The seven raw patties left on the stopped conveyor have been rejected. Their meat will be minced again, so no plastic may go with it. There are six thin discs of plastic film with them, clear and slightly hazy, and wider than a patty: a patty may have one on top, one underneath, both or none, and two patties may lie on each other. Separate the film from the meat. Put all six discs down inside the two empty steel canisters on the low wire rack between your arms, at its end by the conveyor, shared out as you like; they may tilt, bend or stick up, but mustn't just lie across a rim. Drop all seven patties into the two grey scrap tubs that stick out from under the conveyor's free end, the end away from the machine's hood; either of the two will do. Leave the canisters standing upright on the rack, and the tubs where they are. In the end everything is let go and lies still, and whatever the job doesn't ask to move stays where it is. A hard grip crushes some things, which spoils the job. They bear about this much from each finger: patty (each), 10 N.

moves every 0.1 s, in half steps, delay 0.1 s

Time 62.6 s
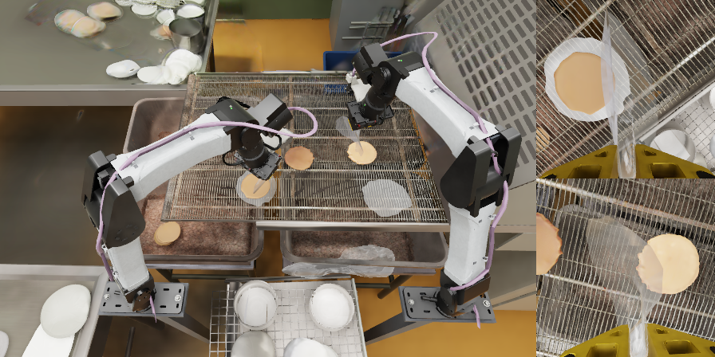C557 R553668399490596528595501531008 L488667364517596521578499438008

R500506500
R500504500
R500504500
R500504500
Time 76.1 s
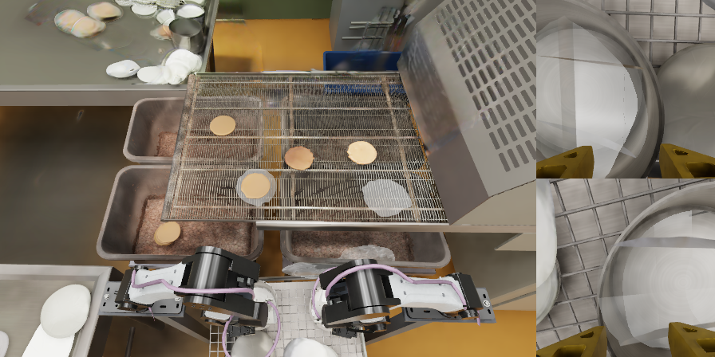C557 R540768292473596503513500599035 L477756291526596503511500401036

R481498503499500506500
R487498501
R494498499
hold
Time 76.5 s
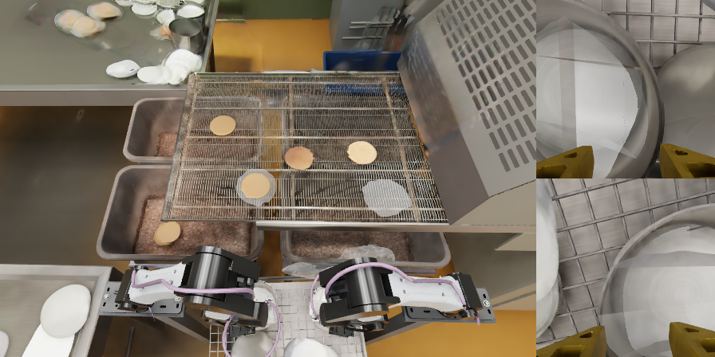C557 R538768292471596504513500599035 L477756291526596503511500401036

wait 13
R498484499 L500482500
R500470500 L500466500
R498428499 L500422500499498497500
R498392499 L492388503
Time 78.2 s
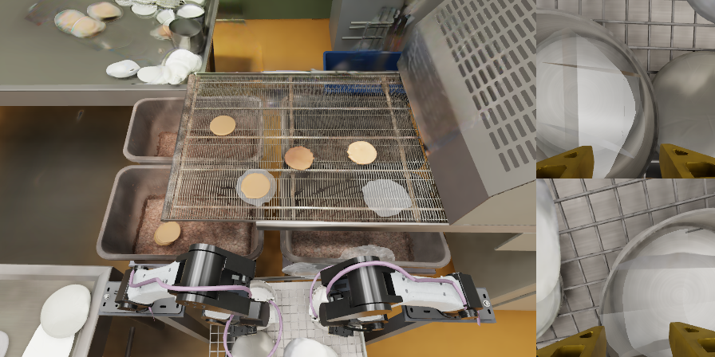C557 R538764292472596504513500599035 L478751290527596503511500401036

R495362502500506504500 L493358506500490496507
R491350505499512506500 L501346507500484489507
R492344507499522506508 L501344512500480489509
R491344509500530509508 L500346515502478490506
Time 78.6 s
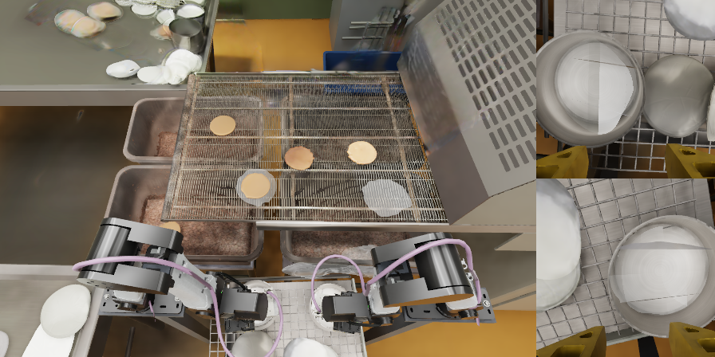C557 R538743292475597504515500599037 L477727291527596504515499401043

R492346512500534509509 L514344522504476486509
R483346514502536510506 L530336527504474482507
R469340519502538514508 L538348557504472482511
R468338527504540515506 L543362585504468482508
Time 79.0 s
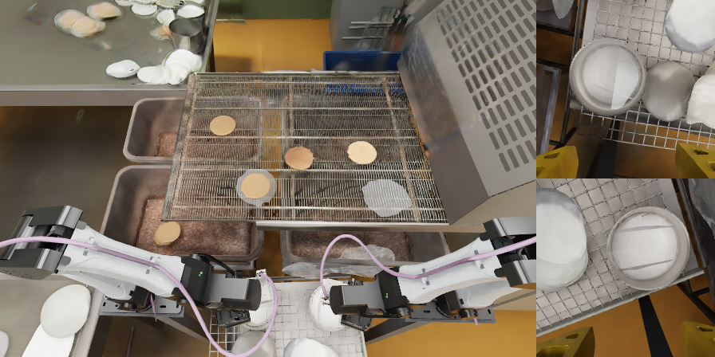C557 R541714293478597507531500595051 L477697295531595508528499404057

R480350555505544513509 L550404619506470487511
R489360578505546513507 L553436636507476490508
R504392609504546511510 L553478646506484496509
R512420628505542509507 L552508644504490500506
